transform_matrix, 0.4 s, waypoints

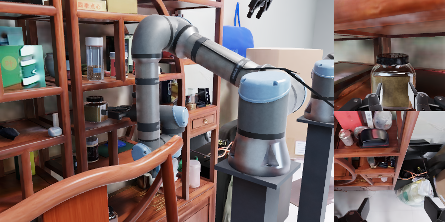R 374 -375 415, 49 -2 -87, -3 -100 1, 88. L 636 300 41, 92 39 -1, 39 -92 -1, 46. Camera -292 985 311, 65 -73 -23, -75 -67 0
right matrix: 0.871 -0.025 0.491 0.374 -0.016 -1.000 -0.024 -0.375 0.491 0.014 -0.871 0.415; gripper: 0.088
left matrix: 0.007 0.394 0.919 0.636 -0.004 -0.919 0.394 0.300 1.000 -0.007 -0.005 0.041; gripper: 0.046

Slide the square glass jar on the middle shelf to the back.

left matrix: 0.006 0.275 0.962 0.679 -0.004 -0.962 0.275 0.333 1.000 -0.006 -0.005 0.043
